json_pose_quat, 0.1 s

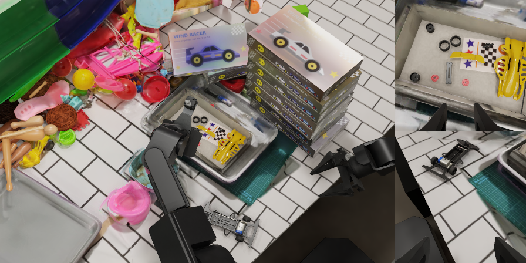R 263 -78 108, 41 71 -57, 87 -50 0, 59. L 583 70 114, 24 -57 -78, -92 -38 -1, 25. Camera 122 459 1151, 38 -34 -86, -67 -74 0
{"right": {"position": [0.263, -0.078, 0.108], "rotation": [0.231, -0.768, -0.443, -0.401], "gripper": 0.059}, "left": {"position": [0.583, 0.070, 0.114], "rotation": [0.180, 0.784, -0.526, 0.274], "gripper": 0.025}}

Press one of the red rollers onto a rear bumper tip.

{"right": {"gripper": 0.060}, "left": {"position": [0.585, 0.067, 0.114], "rotation": [0.165, 0.818, -0.477, 0.276], "gripper": 0.026}}
